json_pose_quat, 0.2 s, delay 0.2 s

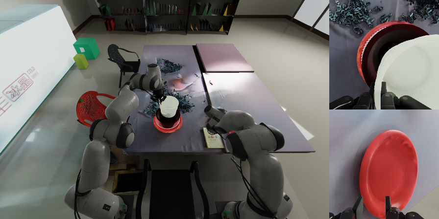R 599 -479 93, -1 -70 -71, -1 -71 70, 36. L 700 131 280, -1 -11 -99, 6 -99 11, 11. Camera -73 58 1096, 65 3 -76, 4 -100 0
{"right": {"position": [0.599, -0.479, 0.093], "rotation": [0.379, 0.925, -0.008, -0.002], "gripper": 0.036}, "left": {"position": [0.700, 0.131, 0.280], "rotation": [0.054, 0.998, 0.028, -0.006], "gripper": 0.011}}

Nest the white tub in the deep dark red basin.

{"right": {"position": [0.602, -0.487, 0.067], "rotation": [0.379, 0.925, -0.007, -0.002]}, "left": {"position": [0.699, 0.134, 0.230], "rotation": [0.049, 0.999, 0.019, -0.003], "gripper": 0.000}}
